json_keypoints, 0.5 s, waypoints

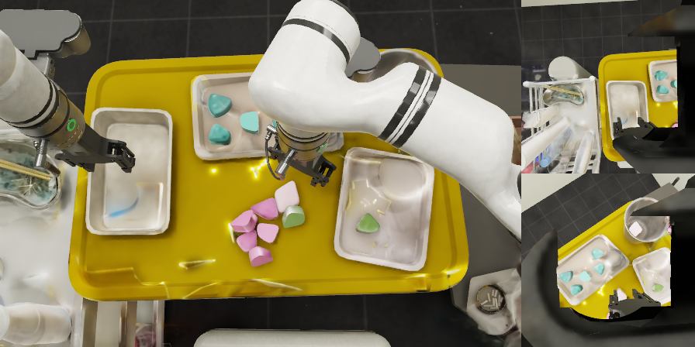R 347 -15 63, 2 0 -100, -51 -86 -1, 43. L 353 256 90, 0 0 -100, -4 -100 0, 47. Camera 164 4 700, 27 6 -96, 0 -100 -6
{"right": {"points": [344.8, -14.0, 183.1, 363.6, 12.8, 63.3, 331.3, -41.8, 62.9]}, "left": {"points": [352.9, 255.3, 209.6, 351.4, 222.1, 89.5, 353.7, 289.1, 89.6]}}

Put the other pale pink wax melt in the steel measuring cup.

{"right": {"points": [306.5, 11.4, 172.6, 319.1, 39.9, 52.4, 294.2, -18.5, 52.7]}, "left": {"points": [352.9, 255.4, 209.6, 351.4, 222.2, 89.5, 353.7, 288.9, 89.6]}}
